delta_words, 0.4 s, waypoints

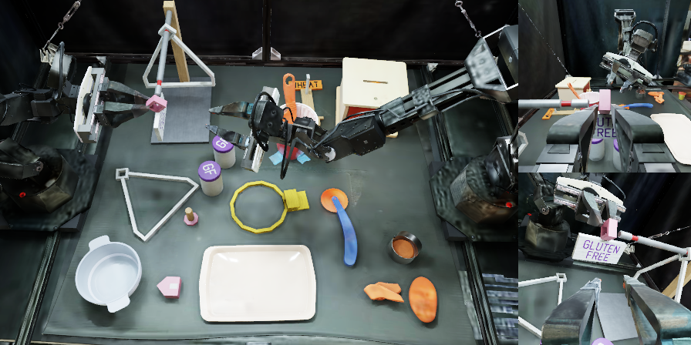R -83 590 476, -95 4 31, 27 -41 87, 22. L -211 576 502, 100 0 2, 2 2 -100, 13. Camera 812, 0 85 52, 100 0 0

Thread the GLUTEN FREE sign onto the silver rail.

R tipaway 0 open 1 L right 1 up 1 away 2 tipaway 0 close 13
